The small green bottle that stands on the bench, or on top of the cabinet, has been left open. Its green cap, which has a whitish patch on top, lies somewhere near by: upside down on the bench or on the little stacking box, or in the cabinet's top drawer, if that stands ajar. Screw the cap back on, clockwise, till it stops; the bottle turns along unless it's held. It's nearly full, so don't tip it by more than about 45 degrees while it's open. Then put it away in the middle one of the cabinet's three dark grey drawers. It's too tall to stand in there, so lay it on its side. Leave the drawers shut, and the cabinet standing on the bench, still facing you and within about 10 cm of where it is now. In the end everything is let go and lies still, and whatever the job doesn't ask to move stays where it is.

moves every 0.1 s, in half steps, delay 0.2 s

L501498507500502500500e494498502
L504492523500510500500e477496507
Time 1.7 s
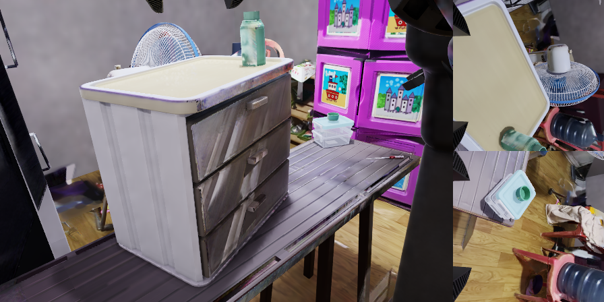C524 R638566505434560546556499583094e715526401 L489501379474559576595500532095e548507293

L509486548500522500500e455490515
L514478569501530502500e437482525
L524472587498538501500e421474533
L532468596496544501500e410460545
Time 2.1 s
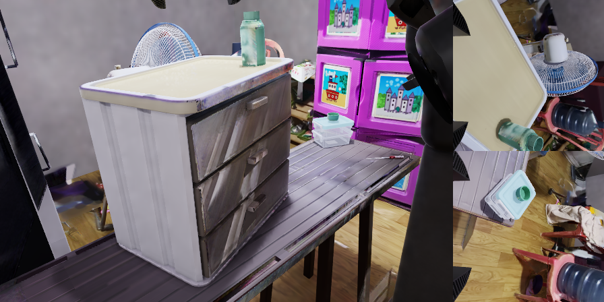C524 R638566505434560546556499583094e715526401 L490499386482559579598501522095e542504295

L542468601493546504500e408450555
L549470598487548506500e410438564
L556472594481550508500e416422571
L559478584477546509500e427412578
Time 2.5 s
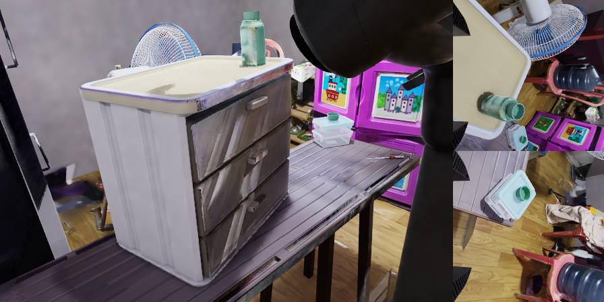C524 R638566505434560546556499583094e715526401 L498493406507563578599502490095e524495305

L558484571472542511500e443406581
L553488560469538513500e458402580
L547494549469534516500e474400577
L538496536467528517500e490404572
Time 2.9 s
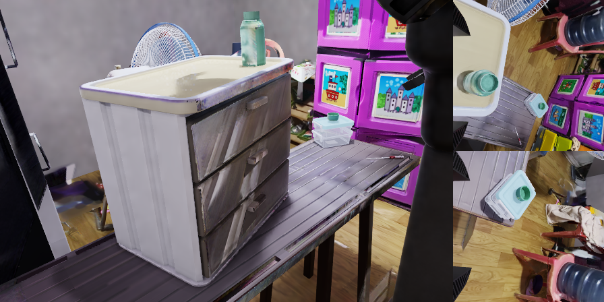C524 R638566505434560546556499583094e715526401 L511489422525577559590504457095e511478321

L529498525467520517500e500412565
L521498519472514516500e510424555
L513498512478510514500e512438542
L506498508483508511500e513456528
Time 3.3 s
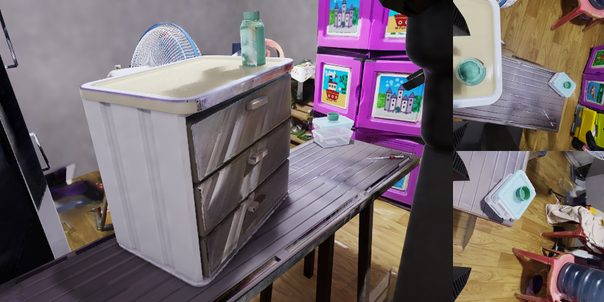C524 R638566505434560546556499583094e715526401 L519488429524591534580501440095e508459335

L503498503491504508500e509474516
Le504490505
hold
hold
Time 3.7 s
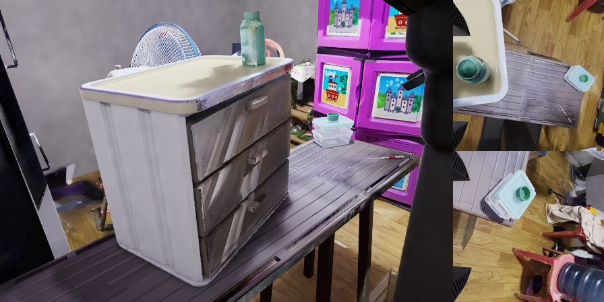C524 R638566505434560546556499583094e715526401 L520488430520595524577500436095e510451341

hold
hold
L494510500500500500466
L489520499500500500466
L489528499499500498470
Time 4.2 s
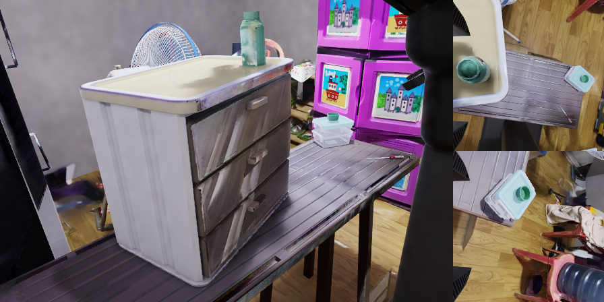C524 R638566505434560546556499583094e715526401 L520488430519595524577501436093e510451341

L490530498499500498483
L490528498499500498495
L490524498
L493522498
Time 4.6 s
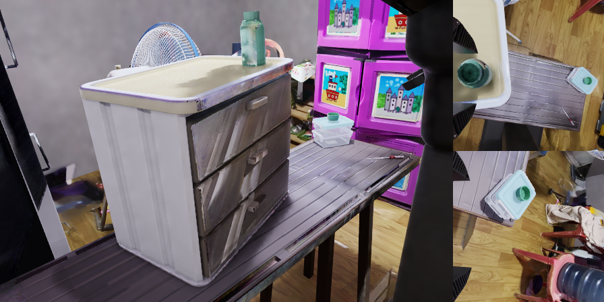C524 R638566505434560546556499583094e715526401 L518493430519595524577500437061e509453340

L494518500
L496518498
L496518498
L499516498
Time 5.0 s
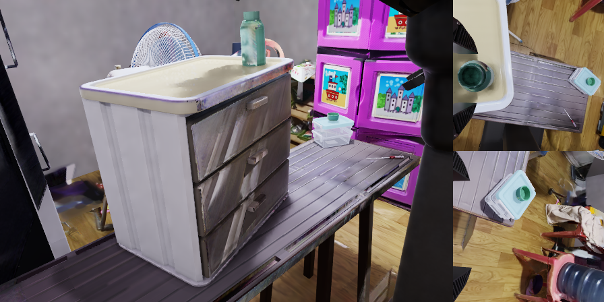C524 R638566505434560546556499583094e715526401 L516496430520595523577500437061e508455340

L499514498
L499514498
L497514500
L500512500
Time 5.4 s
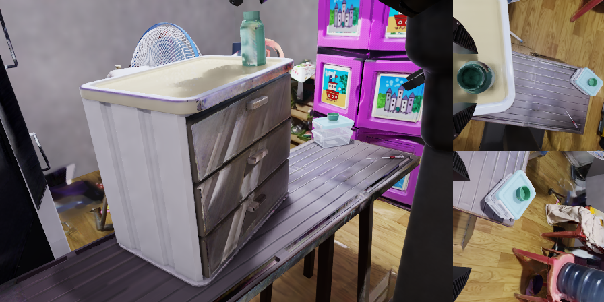C524 R638566505434560546556499583094e715526401 L515499430520595523577500437061e508456339

L500512500
L502512499
L503512497
L503512497
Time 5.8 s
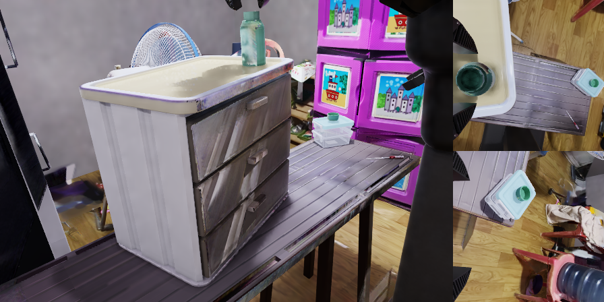C524 R638566505434560546556499583094e715526401 L515501430519595524577500437061e507457339

L502512499
L502512499
L503512500
L504512499
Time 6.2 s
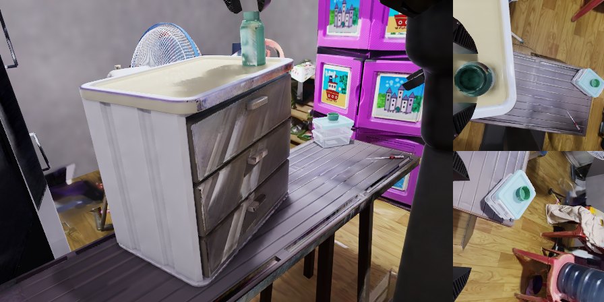C524 R638566505434560546556499583094e715526401 L515503430519595524577500437061e507458339

L503512497
L502508499502502499460
L502504499502500499460
L502504499500500500468e503494497
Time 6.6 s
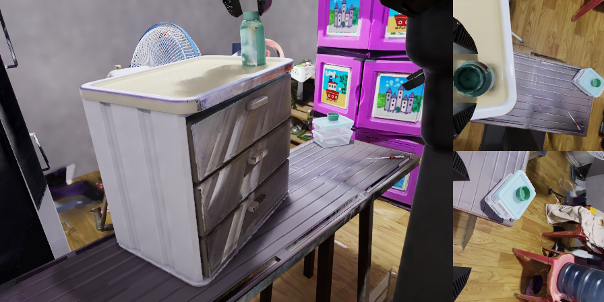C524 R638566505434560546556499583094e715526401 L515504430520595524577500436057e507459338

L503502500500500500486
L502502499499500498487
L502502499499500498487
L502502499500500500487
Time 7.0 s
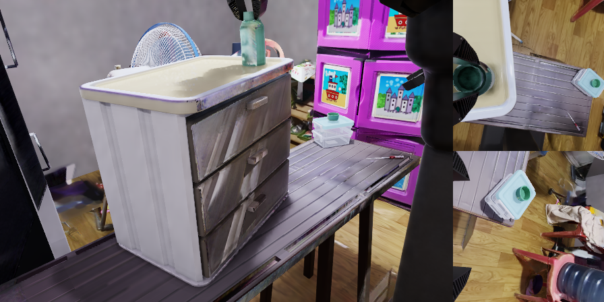C524 R638566505434560546556499583094e715526401 L515504430519595524577500437034e507458338

hold
hold
hold
hold
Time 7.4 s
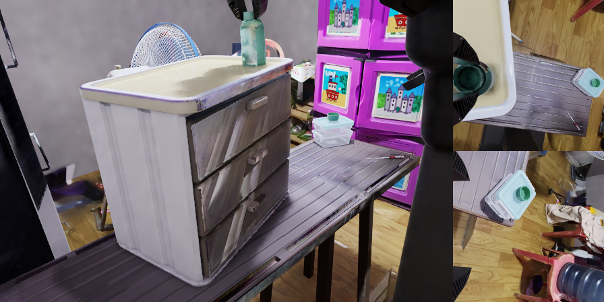C524 R638566505434560546556499583094e715526401 L515504430519595524577500437034e507458338

L503490503499502498490
L506480508500502497490
L506470513504502499490
L506466513
L505464512503502500490
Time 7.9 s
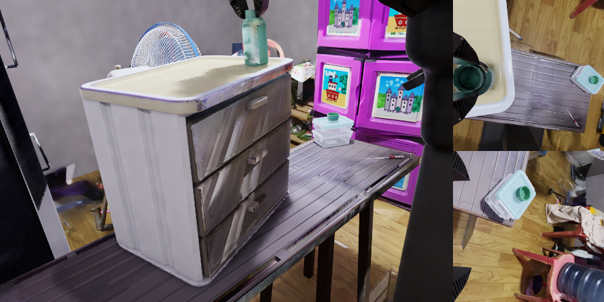C524 R638566505434560546556499583094e715526401 L516503430522595523577498436034e508457339

L505464512504504499490
L503470510
L509480516504502499490
L517488523506504498490
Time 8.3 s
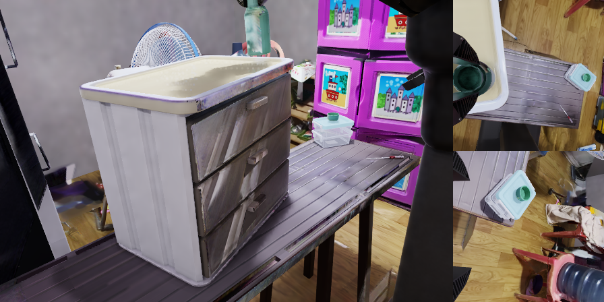C524 R638566505434560546556499583094e715526401 L518498432523594524575498434034e508455340

L516490525506506498490
L518490524506506498490
L516490525507506496490
L516490525506506495490
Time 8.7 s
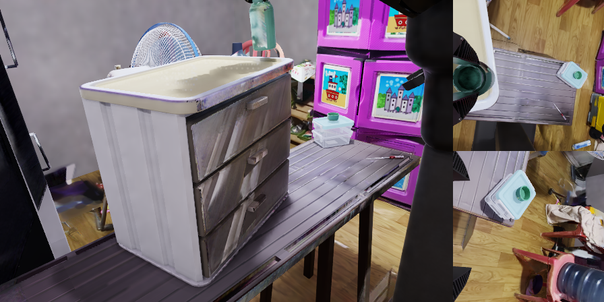C524 R638566505434560546556499583094e715526401 L521496436526593526573499432034e508454342

L516492525505504496490
L515492521504504499490
L515498521504504499490
L517504523505504496490
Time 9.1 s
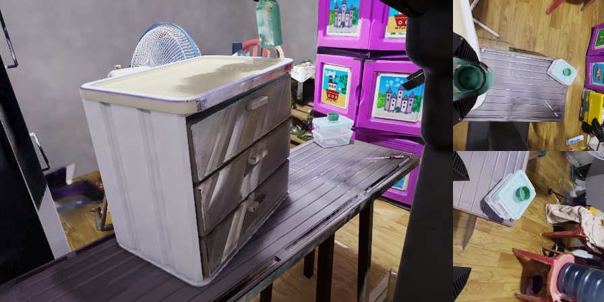C524 R638566505434560546556499583094e715526401 L525495440530591528571498429034e507453345

L517508523503504497490
L514508522504502499490
L517508523504504499490
L518508521503504497490
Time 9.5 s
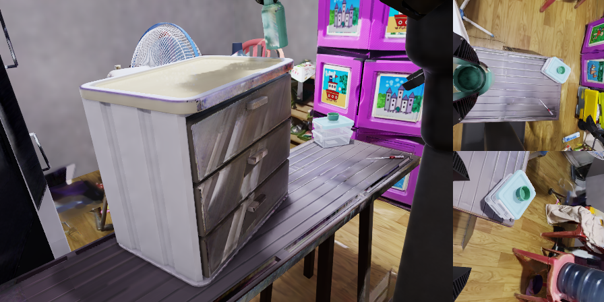C524 R638566505434560546556499583094e715526401 L528497444533590529569498428034e507454348

L518508521503504497490
L513506518
L511510517503502497490
L513514518
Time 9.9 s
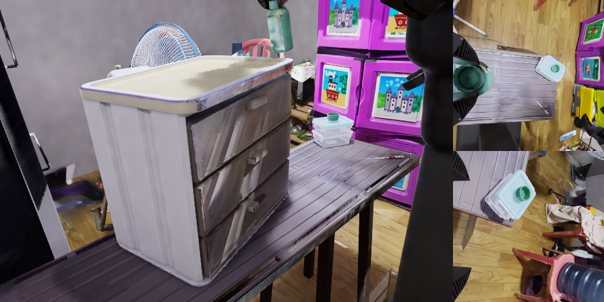C524 R638566505434560546556499583094e715526401 L532500448535589530568498426034e506454350

L514518517
L516516515
L513518515502504499490
L514518517
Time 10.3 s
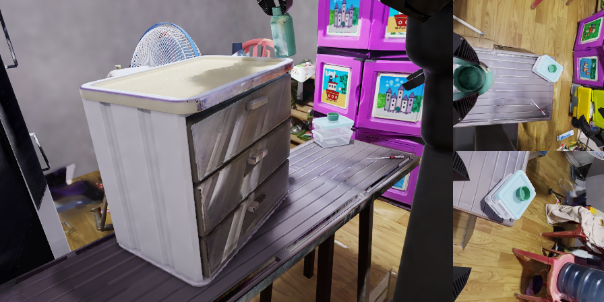C524 R638566505434560546556499583094e715526401 L534504451536588530567498426034e505455353

L513520515
L513516512
L512516514
L513518515
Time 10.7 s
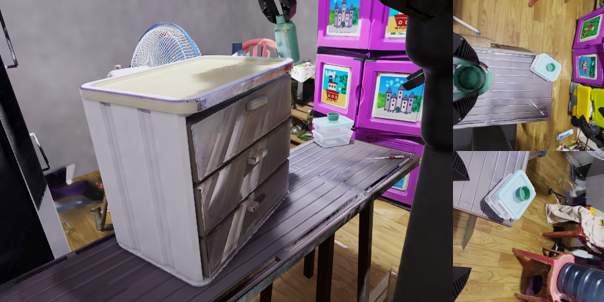C524 R638566505434560546556499583094e715526401 L536508454537588530566498425034e505456355

L513520512
L513520512500504500490
L513520512
L510522515
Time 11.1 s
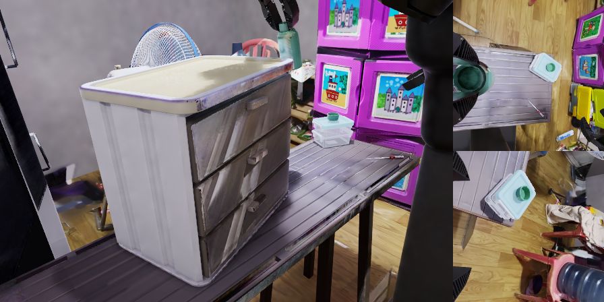C524 R638566505434560546556499583094e715526401 L539513456537588530566497425034e504456358

L512522514
L512520511
L511520509
L512522511
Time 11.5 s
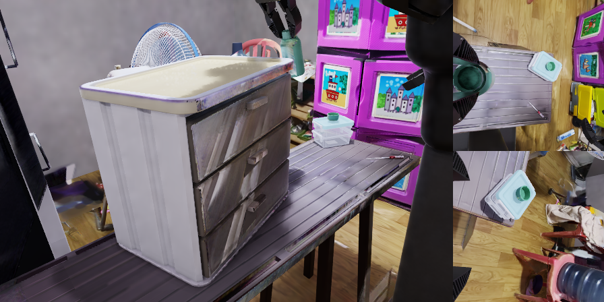C524 R638566505434560546556499583094e715526401 L541517458538588530565497424034e504457361

L512524511498502501490
L512522511
L510522512
L510522512
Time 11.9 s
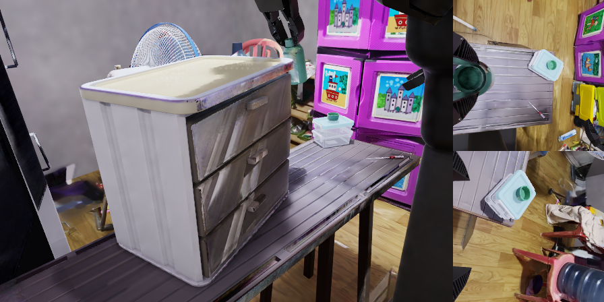C524 R638566505434560546556499583094e715526401 L543523460537588528565497424034e503458364

L512524511498502501490
L511520509
L509520511
L509520513
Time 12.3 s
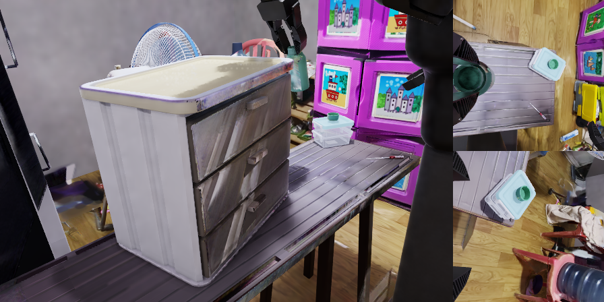C524 R638566505434560546556499583094e715526401 L545528461537589527565497424034e503460367

L510522512
L510522512498500501490
L509524511
L508524512
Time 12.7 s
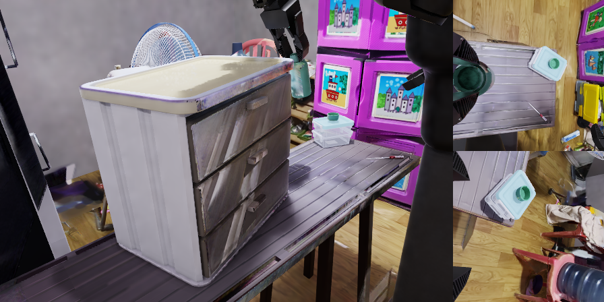C524 R638566505434560546556499583094e715526401 L547533463537589527565497424034e503461370

L508524512498502501490
L509520511
L508518512
L508520512
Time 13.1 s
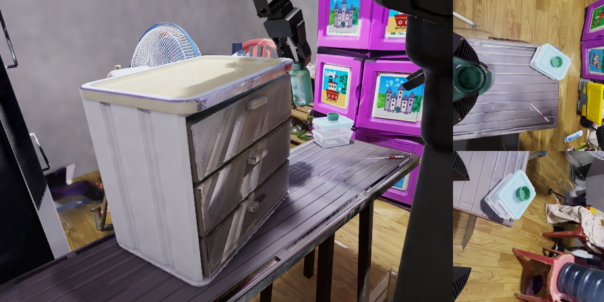C524 R638566505434560546556499583094e715526401 L549538464536590525564496423034e503462374

L509524513500502503490
L510524512
L509524513
L508524512500500503490
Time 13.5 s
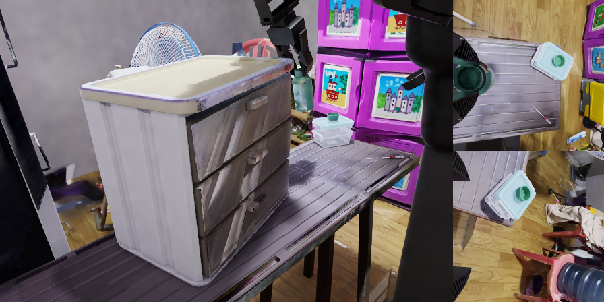C524 R638566505434560546556499583094e715526401 L551543466535590524564496423034e503464378

L508524512
L509520511
L506520510500502500490
L508522512500502503490
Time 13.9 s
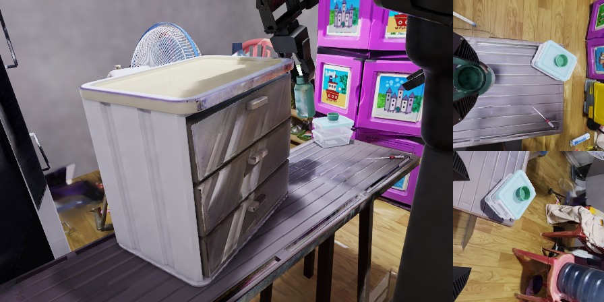C524 R638566505434560546556499583094e715526401 L552549467534591524563496423034e503466382

L508524512
L509524511500502503490
L509524511
L509524513500502503490
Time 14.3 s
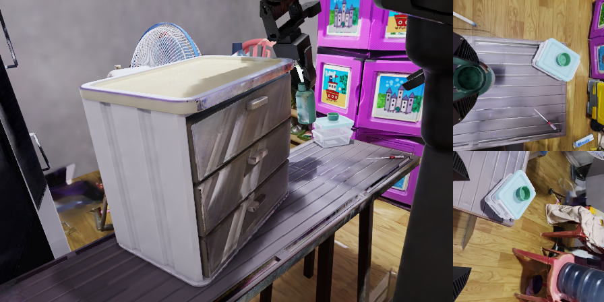C524 R638566505434560546556499583094e715526401 L554554469533592523563497422034e504468385

L508524512
L506520513
L506520513500502503490
L508522512
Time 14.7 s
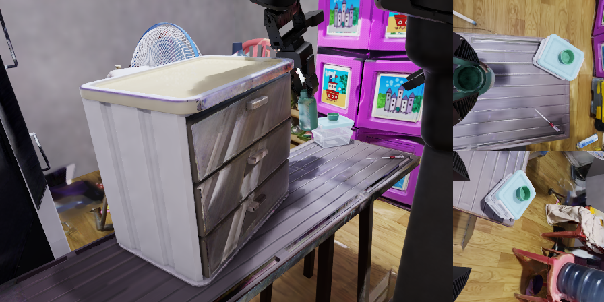C524 R638566505434560546556499583094e715526401 L556559470532592521562497422034e505470389

L508524512501502504490
L508526512
L508524512500502503490
L508524512
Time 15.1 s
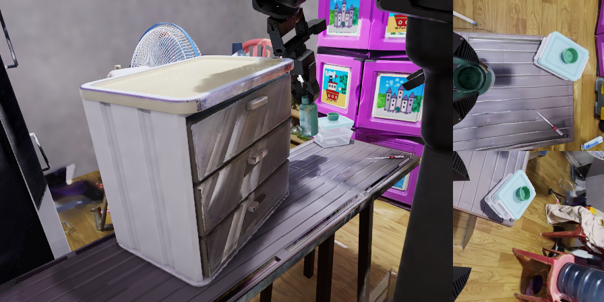C524 R638566505434560546556499583094e715526401 L557565471530593520561497421034e506472393

L507524515500502503490
L506522510
L506522510503502503490
L506524513501502504490
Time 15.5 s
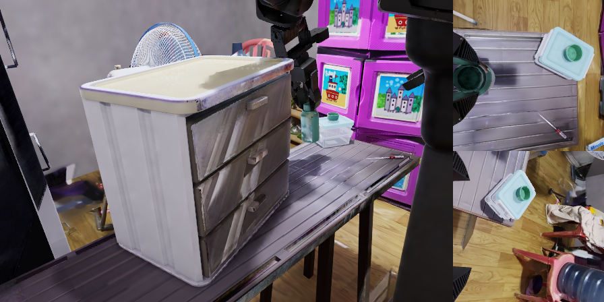C524 R638566505434560546556499583094e715526401 L559570473529594519560497420034e507475397

L508524512
L506524513500502503490
L505526512
L508526512503502503490
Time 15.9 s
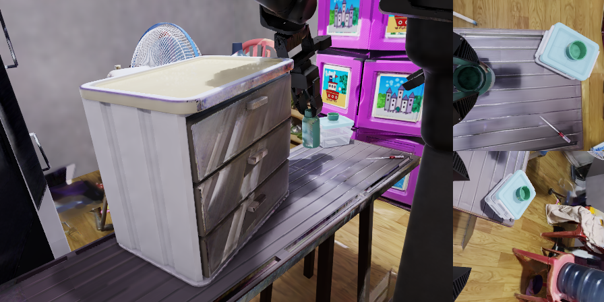C524 R638566505434560546556499583094e715526401 L560576474527595518559498420034e509477400

L506524510
L509520511500502503490
L503520510
L501518507
